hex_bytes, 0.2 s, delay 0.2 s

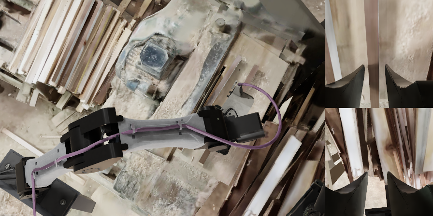R 308 879 39, 31 86 41, 79 0 -61, 29. L 141 1029 232, 21 91 35, 86 0 -52, 32. Camera 1392, 0 96 29, 100 0 0

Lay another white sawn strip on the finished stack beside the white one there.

800800800800800800A7B8C38296B07718787C0FFF
